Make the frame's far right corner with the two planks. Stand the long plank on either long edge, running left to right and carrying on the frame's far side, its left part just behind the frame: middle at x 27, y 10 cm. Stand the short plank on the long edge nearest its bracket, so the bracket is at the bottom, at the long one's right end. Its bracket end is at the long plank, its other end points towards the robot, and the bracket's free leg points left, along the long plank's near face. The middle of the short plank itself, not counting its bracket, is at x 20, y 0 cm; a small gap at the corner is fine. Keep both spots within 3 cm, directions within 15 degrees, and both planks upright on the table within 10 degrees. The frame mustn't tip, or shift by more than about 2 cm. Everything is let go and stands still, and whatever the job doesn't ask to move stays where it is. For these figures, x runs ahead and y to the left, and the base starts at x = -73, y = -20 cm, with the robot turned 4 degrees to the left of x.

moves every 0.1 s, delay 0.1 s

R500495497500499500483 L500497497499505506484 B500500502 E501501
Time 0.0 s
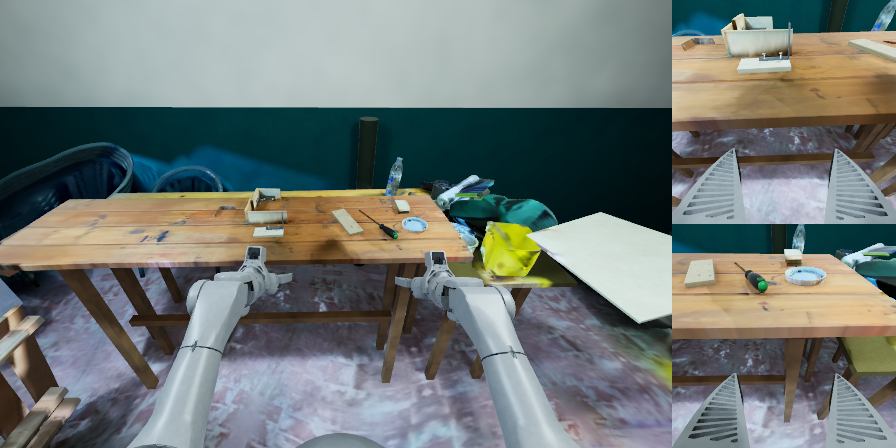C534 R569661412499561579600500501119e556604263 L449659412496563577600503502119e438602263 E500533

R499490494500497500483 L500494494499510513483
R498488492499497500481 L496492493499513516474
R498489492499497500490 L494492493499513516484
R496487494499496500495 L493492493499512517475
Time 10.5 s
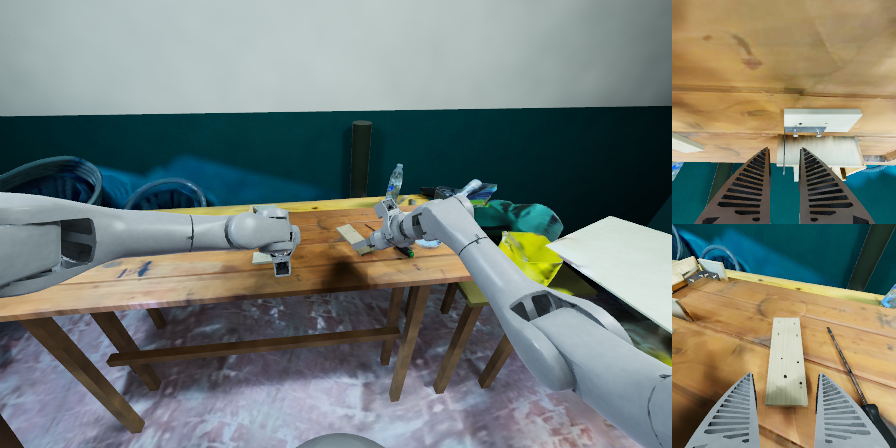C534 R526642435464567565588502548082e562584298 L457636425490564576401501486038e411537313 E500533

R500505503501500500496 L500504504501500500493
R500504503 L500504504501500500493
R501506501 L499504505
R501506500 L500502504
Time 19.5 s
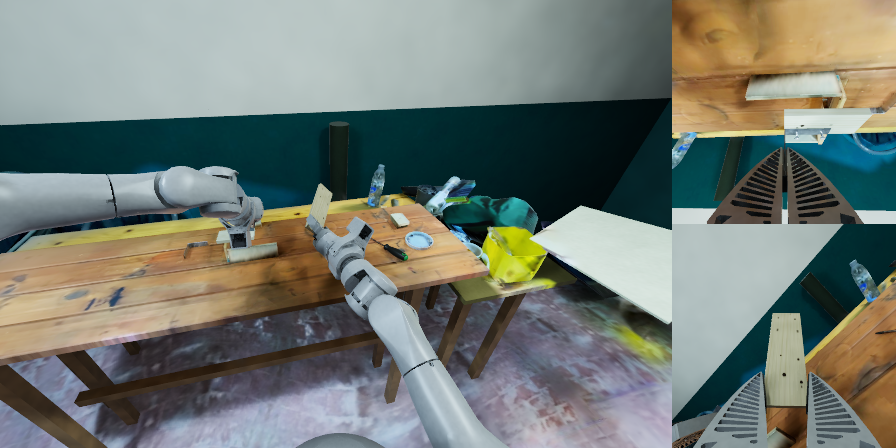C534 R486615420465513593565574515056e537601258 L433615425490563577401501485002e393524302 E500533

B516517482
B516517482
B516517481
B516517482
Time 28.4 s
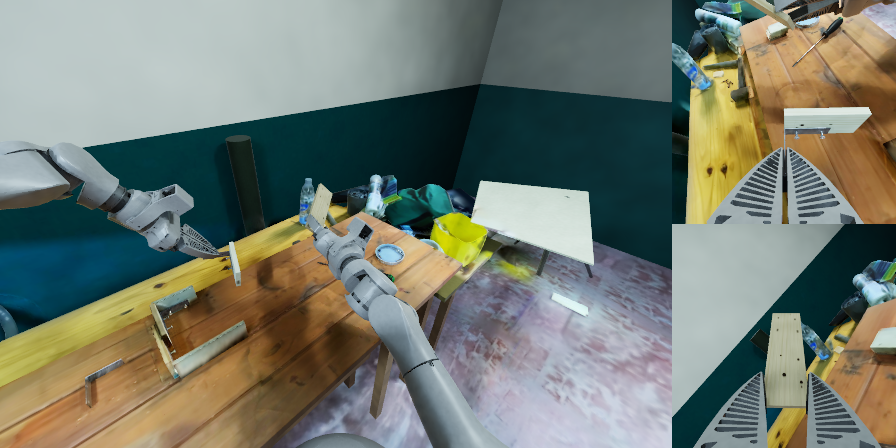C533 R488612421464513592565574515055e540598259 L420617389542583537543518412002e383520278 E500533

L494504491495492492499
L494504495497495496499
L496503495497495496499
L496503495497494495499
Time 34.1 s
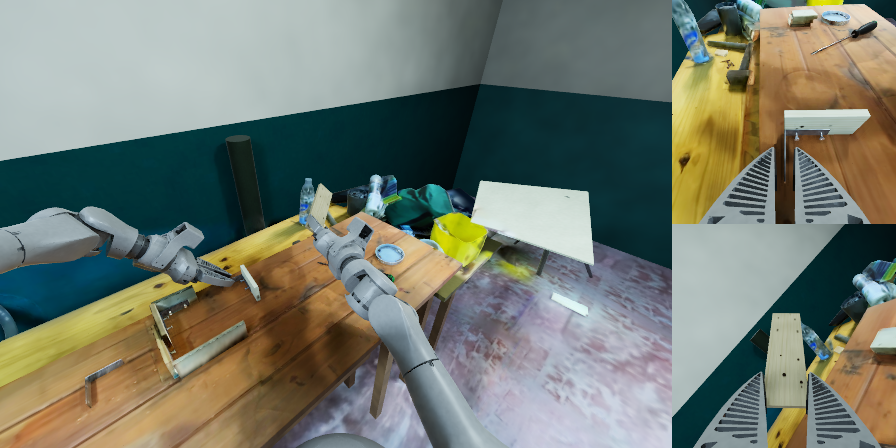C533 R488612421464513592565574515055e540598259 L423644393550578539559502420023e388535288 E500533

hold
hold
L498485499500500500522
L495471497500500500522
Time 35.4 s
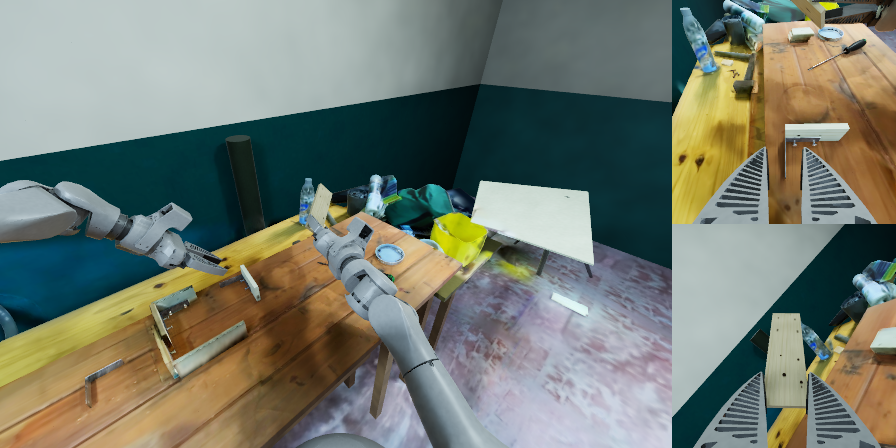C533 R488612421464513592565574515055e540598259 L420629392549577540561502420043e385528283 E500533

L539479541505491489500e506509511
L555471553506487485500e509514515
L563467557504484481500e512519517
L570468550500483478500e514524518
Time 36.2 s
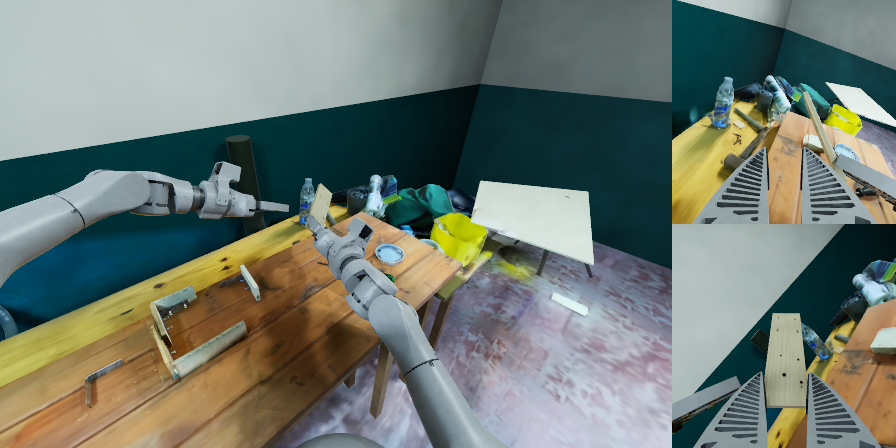C533 R488612421464513592565574515055e540598259 L464600430559546566581464454043e393542293 E500533

L549498494487494483500e513525506
L537500492489496487500e511520504
L523503493493498493500e507513502
L511504495497500497500e503506501
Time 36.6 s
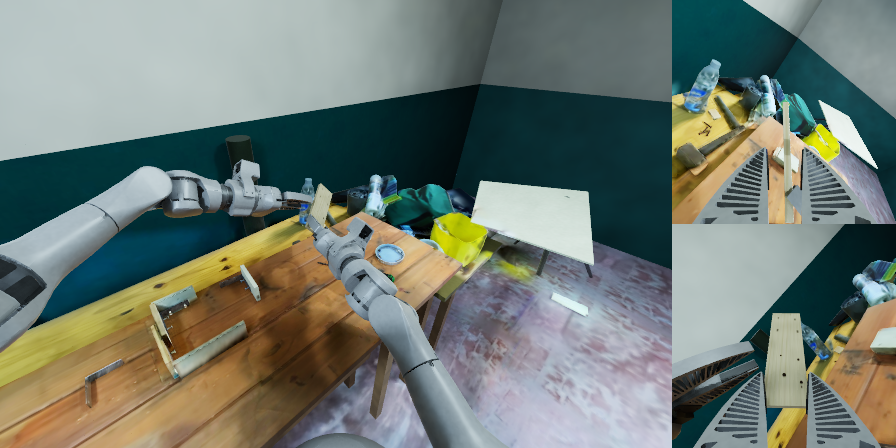C533 R488612421464513592565574515055e540598259 L478598428562544565575443466043e397549294 E500533

L504503498
L501502499
L500502500
L500502500
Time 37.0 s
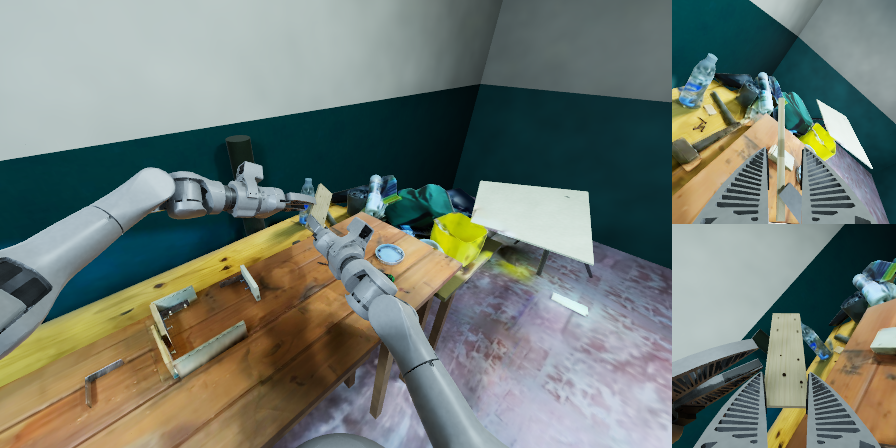C533 R488612421464513592565574515055e540598259 L479599428563544564574442466043e398550296 E500533

L500502500
hold
L499502500
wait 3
L506506507
L512510513
L513506516
L507500512
L506500510
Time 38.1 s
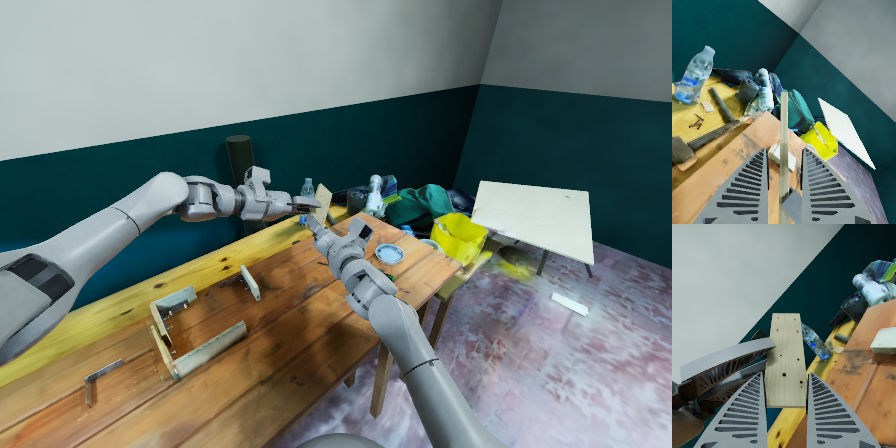C533 R488612421464513592565574515055e540598259 L484603431564544563574442466043e402551299 E500533

L506501510
L507501510
L505500509
L504499507
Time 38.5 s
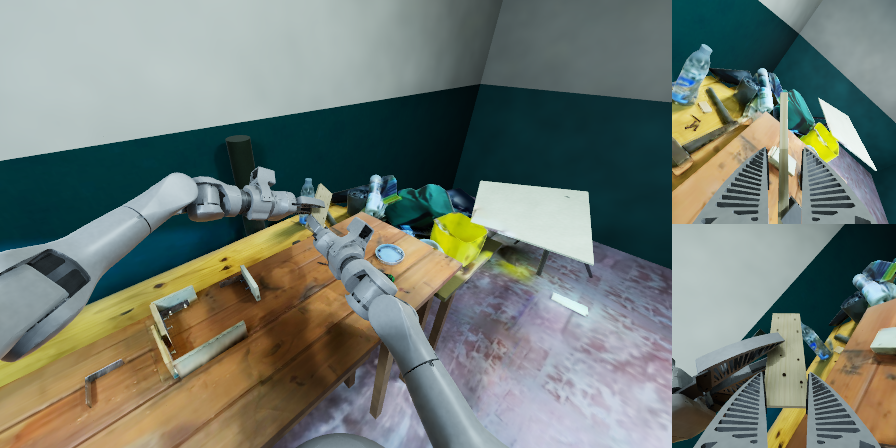C533 R488612421464513592565574515055e540598259 L486605434564544563574442466043e404551301 E500533

L503499507
L502500507
L502500506
L502499506
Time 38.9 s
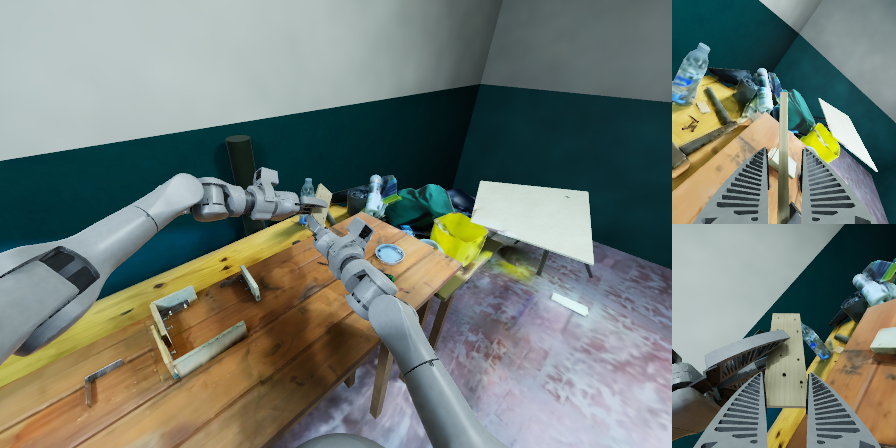C533 R488612421464513592565574515055e540598259 L487605435564544563574442466043e406551303 E500533

L502499505
L500498504501500501494
L499498503501500501494
L499498503501500501488
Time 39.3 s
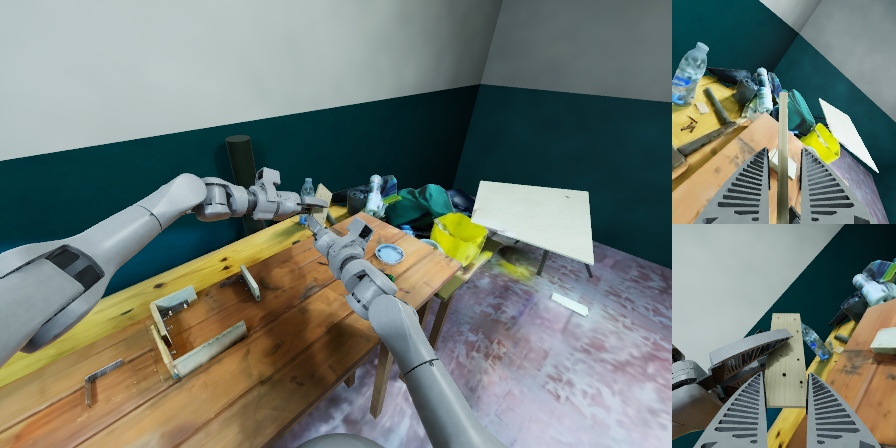C533 R488612421464513592565574515055e540598259 L488605436563544563574442466037e407551304 E500533

L499499502500500501488
L499498502500500500488
L499499501500500500488
L500500501501500501489
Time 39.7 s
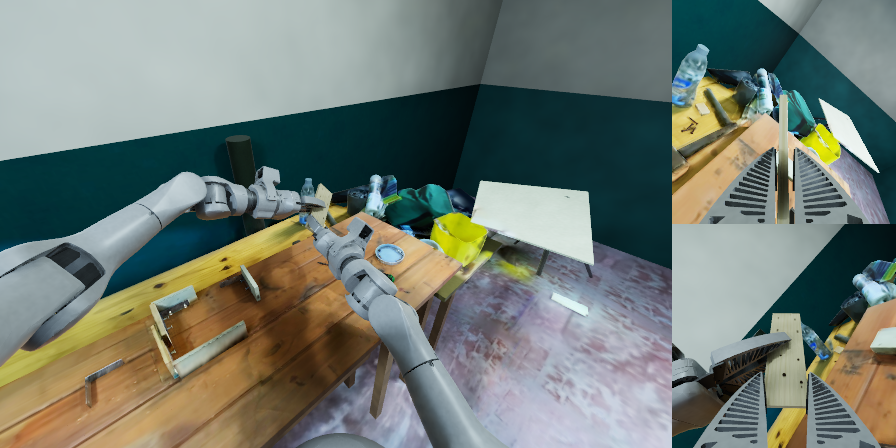C533 R488612421464513592565574515055e540598259 L488605437563544563574442466016e407551304 E500533

L500499501501500501491
L501499501500500500492
L501499500500500500493
L501498500500500500495
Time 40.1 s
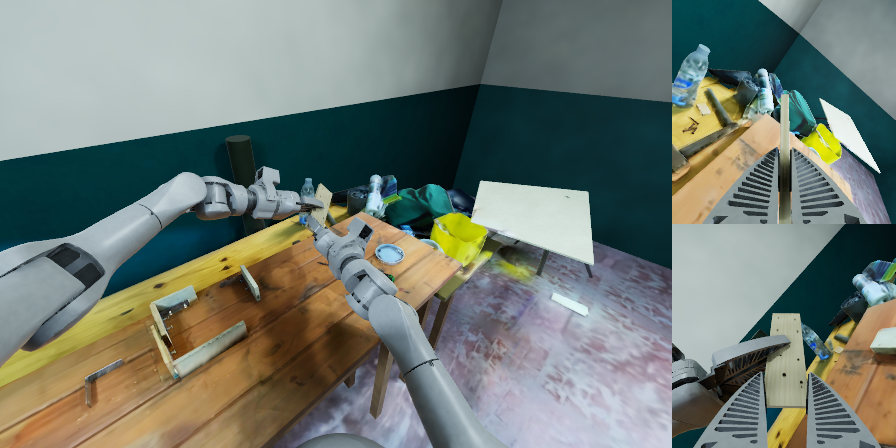C533 R488612421464513592565574515055e540598259 L488605437563545564575443466013e407551304 E500533

L501498500500500500495
L501498500500500500504
hold
hold
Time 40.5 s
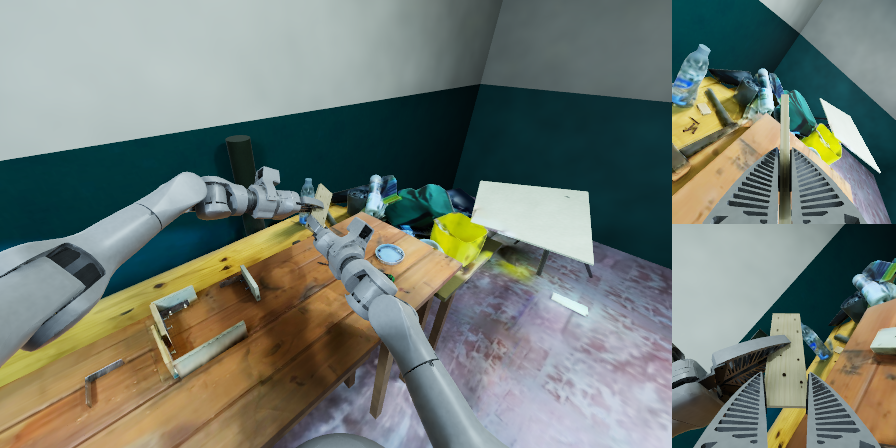C533 R488612421464513592565574515055e540598259 L488606437563545564575443466013e407551304 E500533

hold
hold
hold
hold
R500500500500500500529
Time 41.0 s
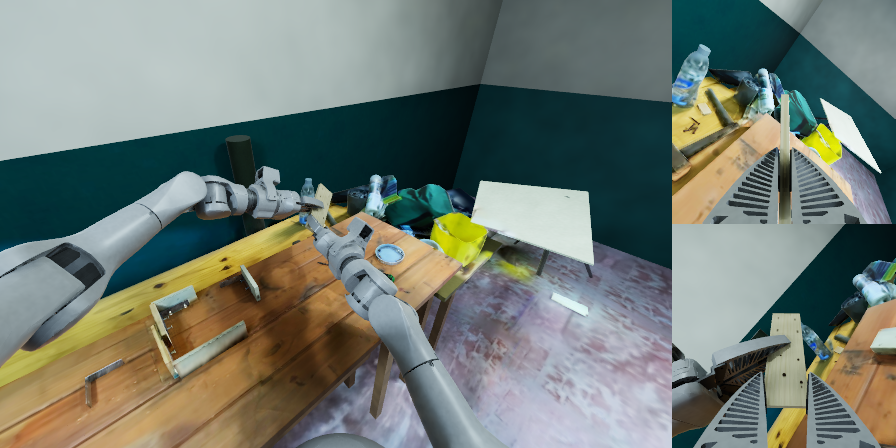C533 R488612421464512592565574515055e540598259 L488605437563545564575443467013e407551304 E500533

R500500500500500500529
R500501500500500500526
R500501500500500500505
hold
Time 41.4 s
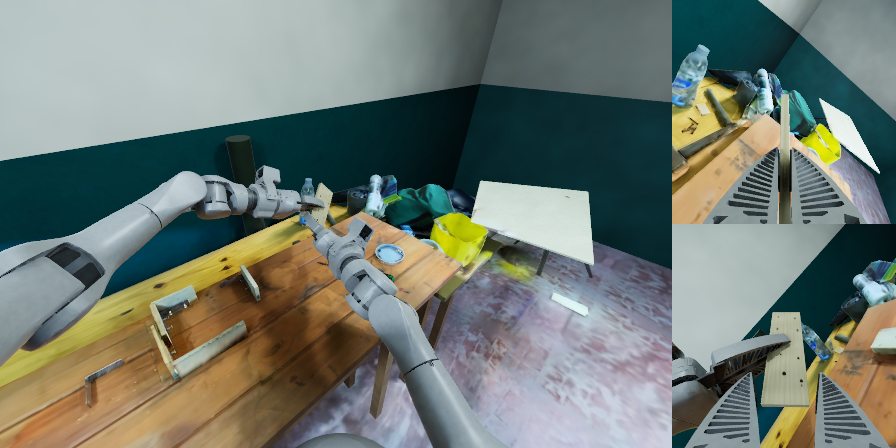C533 R488611421464512592565574516082e540598258 L488605437563545564575443466013e407551304 E500533

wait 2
R503500493
R505499487
R506498486
R502500491
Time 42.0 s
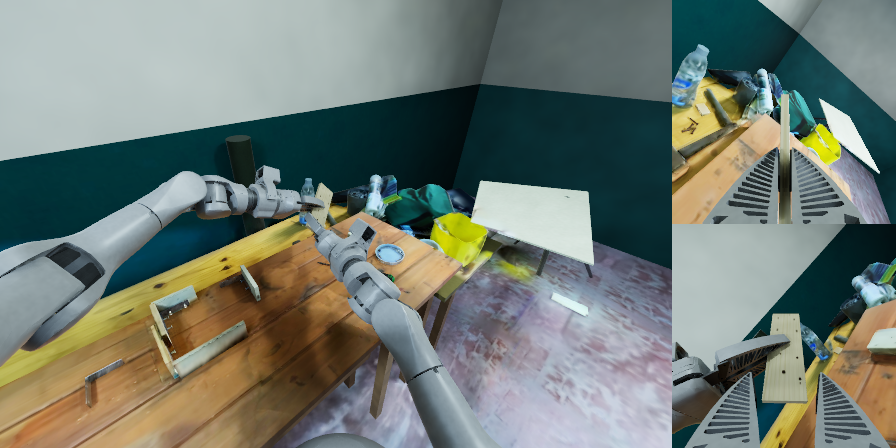C533 R490611417464512593565574515083e541599256 L488605437563544564575442466013e407551304 E500533

R501500492e510504495
R501499492e511504495
R504498493
R503498494
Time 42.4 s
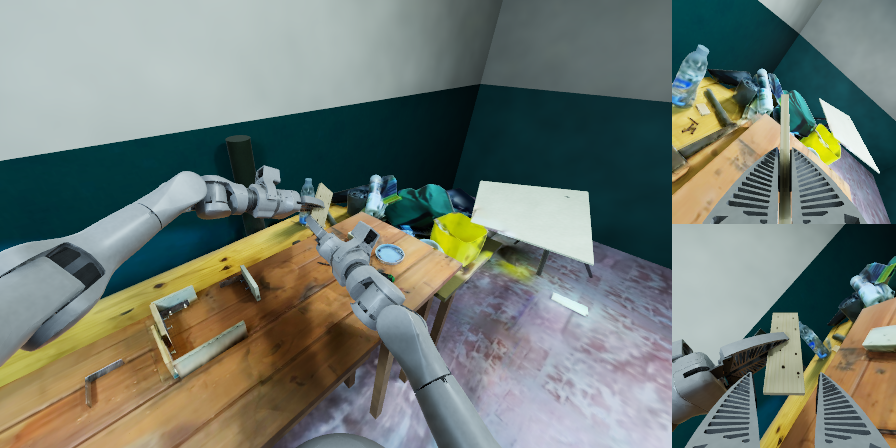C533 R491611414464512593565574515083e544600253 L488605437563545564575443466013e407551304 E500533

R501498494
R501499494
R500500494
R500500494
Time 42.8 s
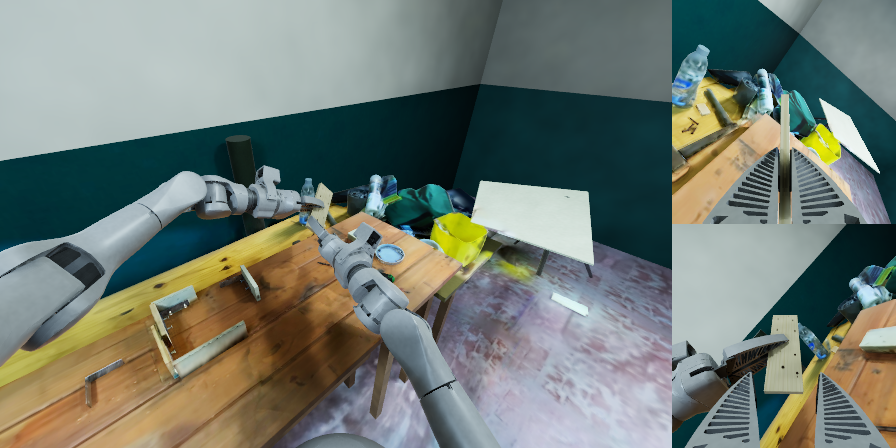C533 R492610413464512593565574515083e545601251 L488605437563545564575443466013e407551304 E500533

R499499496
R498500498
R498500499
R498500499
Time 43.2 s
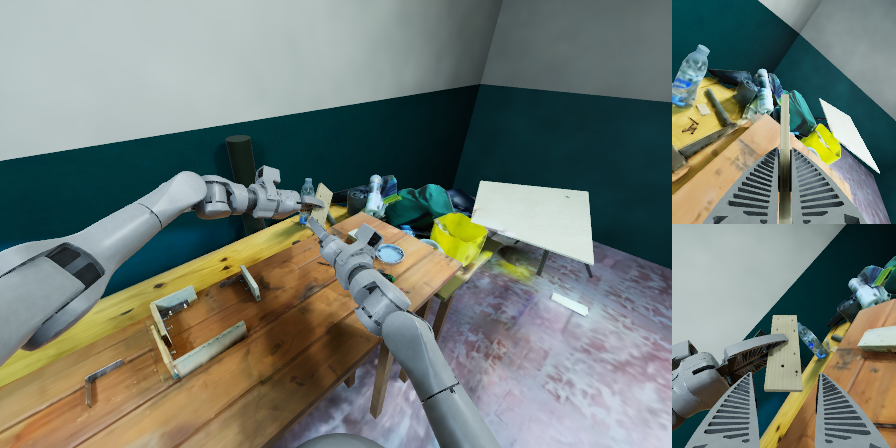C533 R492610412464512593565574515083e545601251 L488605437563545564575443466013e407551304 E500533

R498500499
R498500499
R498500499
hold
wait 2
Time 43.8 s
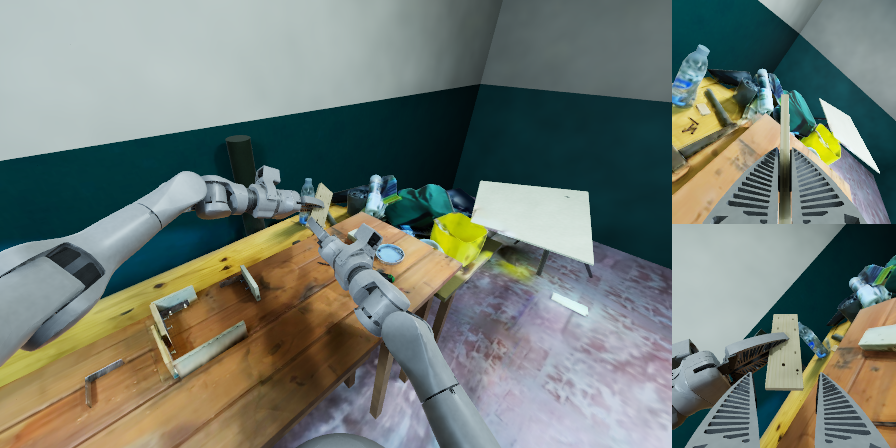C533 R491610412464512593565574515083e545601250 L488605437563545564575443466013e406550304 E500533

hold
L496500501501500501500e498499499
L486500501504502504500e494496497
L471497501508504508500e488492494
L458495499511506512500e482487490
L448497494512508515500e478483487
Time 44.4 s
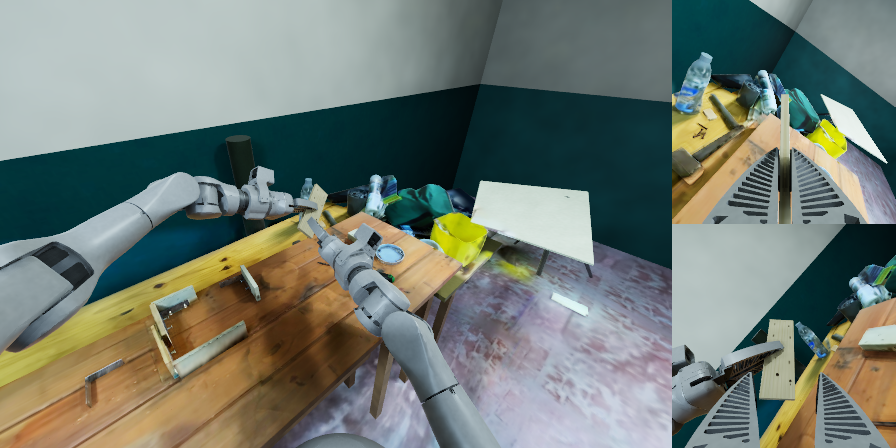C533 R491610412464512593565574515083e545601250 L479606435562546563578454457013e403547301 E500533

L439499487511510518500e476480484
L433503478509513520500e475478481
L429509467506515522500e475476479
L425514458503515523500e476476476
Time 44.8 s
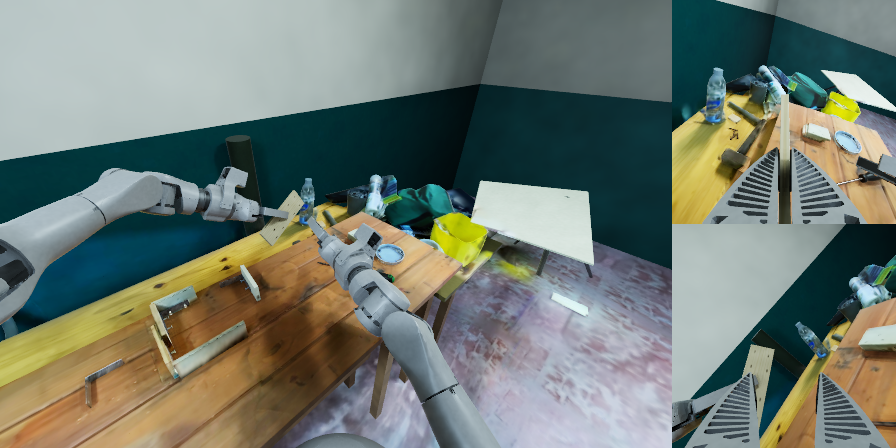C533 R491610412464512593565574515083e545601250 L454611424559557557576482438013e394540295 E500533

L424516451500515522500e478476474
L426519445497514521500e481478475
L429516445495512519500e484480476
L439513450494509515500e488483480
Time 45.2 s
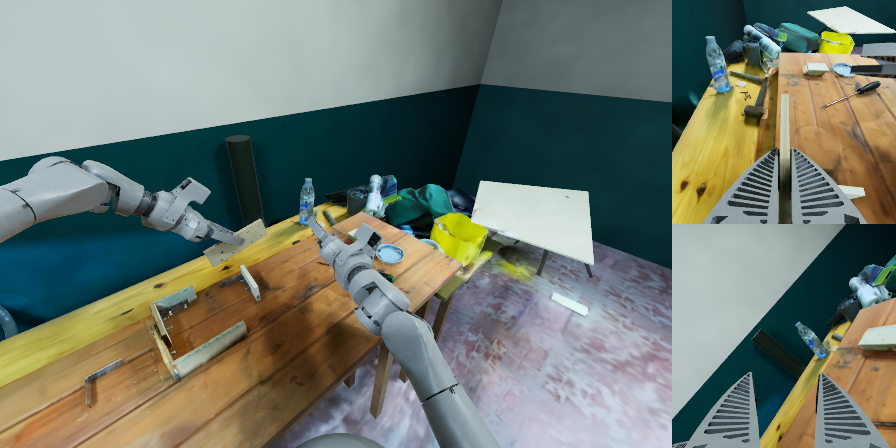C533 R491610412464512592565574515083e545601250 L424620401549576542565500424013e387532286 E500533

L453509460494507511500e492487485
L471503476496504507500e495492491
L489499492499502503500e498496496
L499498499
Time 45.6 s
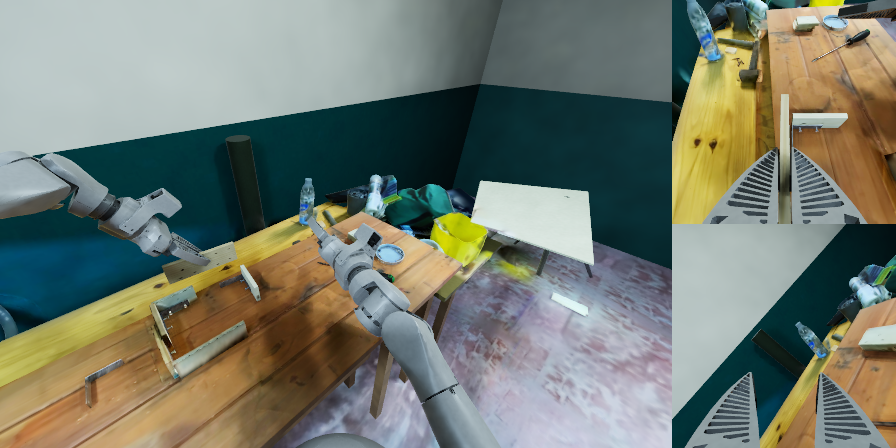C533 R491610412464512592565574515083e545601250 L411623390543584534560502420013e385528282 E500533

L502498501
L501499501
hold
hold
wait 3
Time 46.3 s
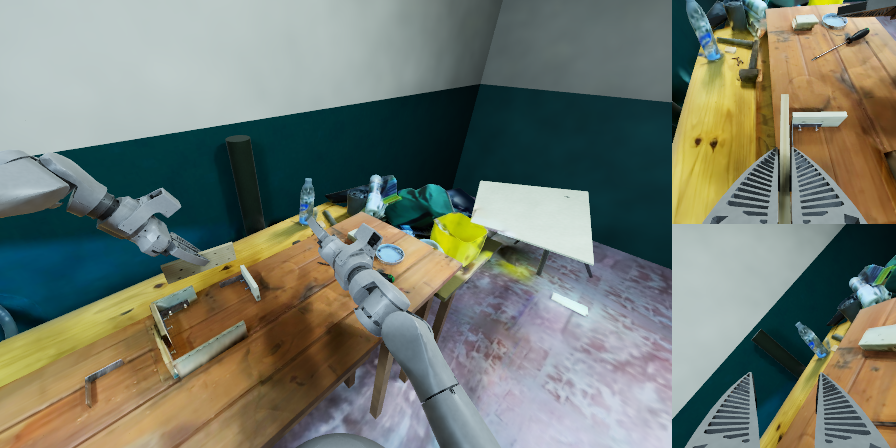C533 R491610412464512592565574515083e545601250 L411623390543584534559502420013e385528282 E500533

hold
hold
L500511500
L500523501
L500527500
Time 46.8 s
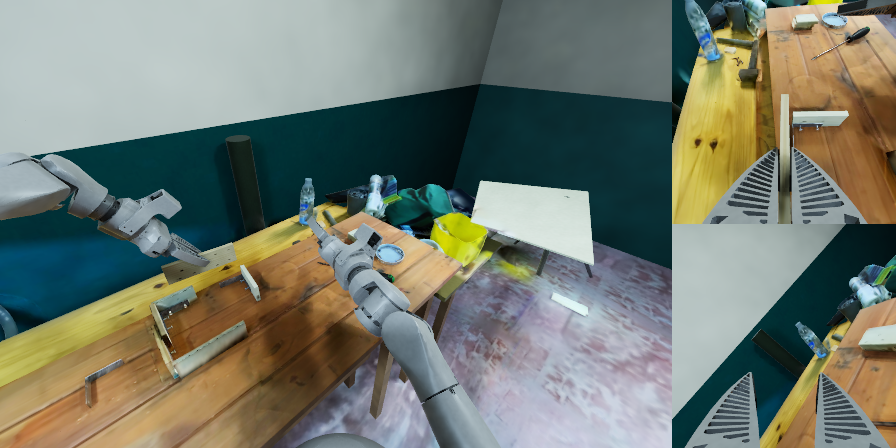C533 R491610412464512592565574515083e545601250 L411626390543584534559502419013e385529282 E500533

L501523500
L500514500
L500511500
L500512501
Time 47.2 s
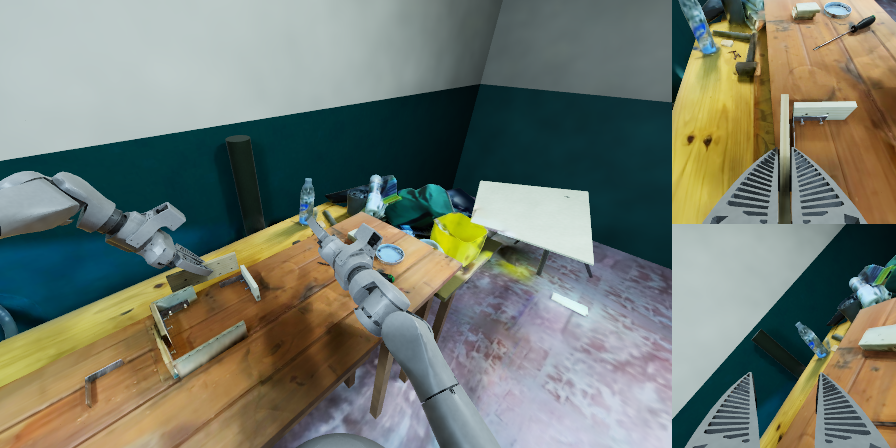C533 R491610412464512592565574515083e545601250 L411633390543584534559502419013e386532284 E500533

L500510500
L500509500
L500509501
L500508500
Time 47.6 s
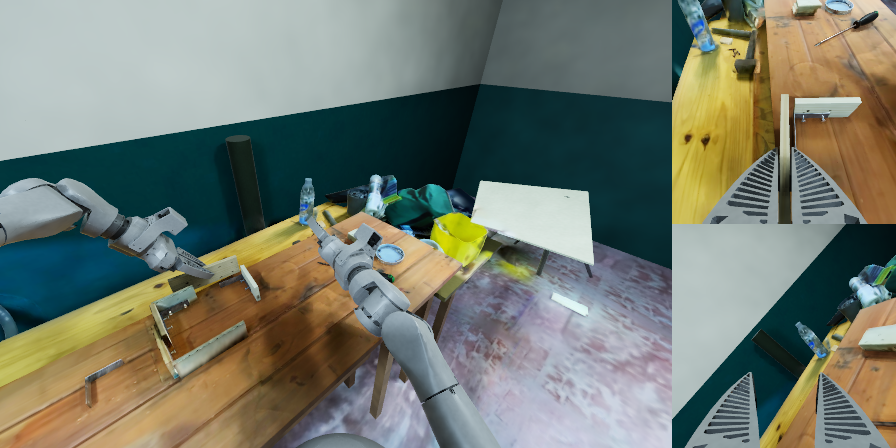C533 R491610412464512592565574515083e545601250 L411636390543584533559502419013e386533284 E500533

L500506500
L499506500
L500506500
L500506500
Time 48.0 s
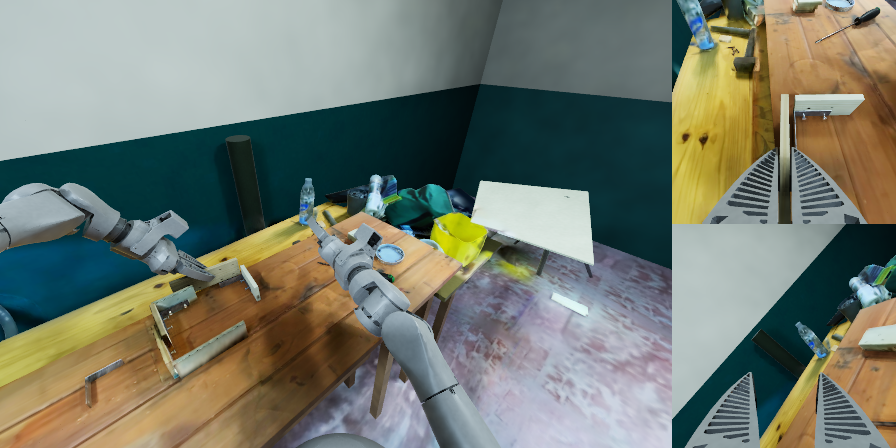C533 R491610412464512592565574515083e545601250 L411638390543584533559502419013e387534285 E500533

L500507500
L499505501
L499503500
hold
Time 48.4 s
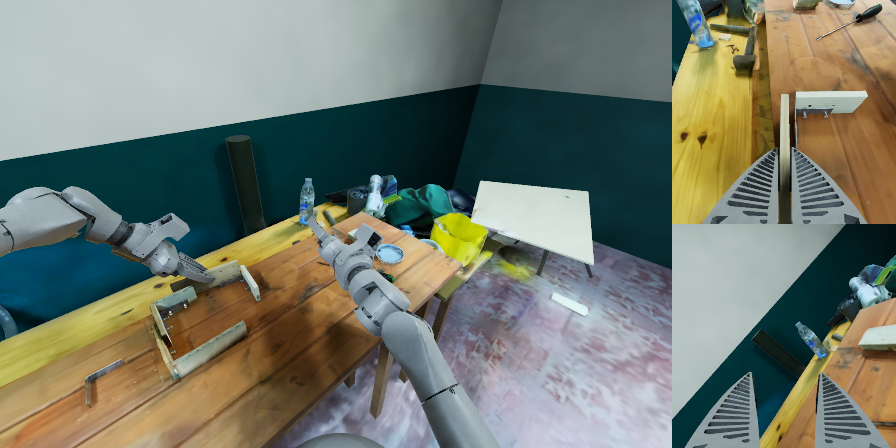C533 R491610412464512592565574515083e545601250 L411639390543584534559502419013e387535285 E500533

hold
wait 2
L501500501501499500518
L501500501501500500518
L501500499500500499512
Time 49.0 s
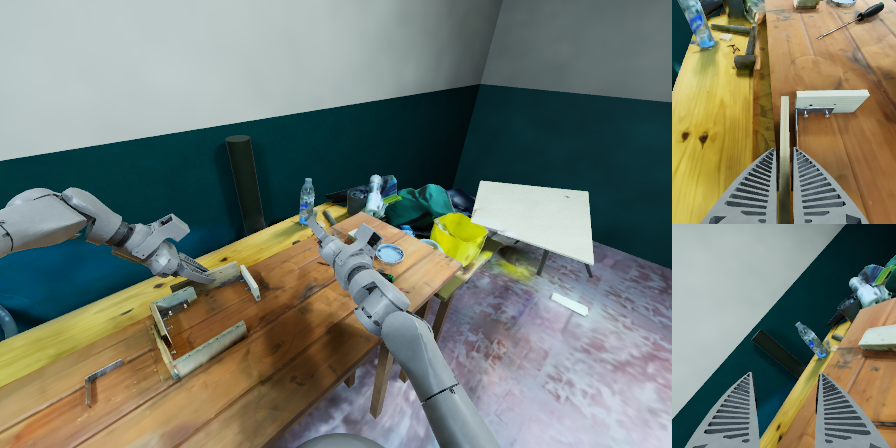C533 R491610412464512592565574515083e545601250 L411640390542584534559503420028e387535285 E500533

hold
hold
hold
hold
L498488499
